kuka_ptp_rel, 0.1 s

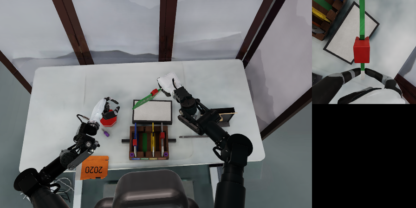R joints 78 -13 19 56 -95 18 -15, 587 -61 214, 13 21 -97, 80 55 23, 5, tips -28 137 180, -33 160 188, -34 130 137, -57 132 135, -75 133 133. L joints -43 31 -39 -94 61 25 37, 507 136 203, 36 -87 -33, 93 33 13, 12, tips 46 133 180, 52 163 187, 48 129 136, 70 131 131, 89 132 128. Camera 1 -12 1275, 43 -2 -90, -1 -100 2

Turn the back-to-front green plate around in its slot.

R: PTP_REL {A1 -0.39, A2 1.38, A3 0.35, A4 -2.42, A5 2.41, A6 0.37, A7 -2.89}
R: GRIP(0.0)
L: GRIP(17.2)
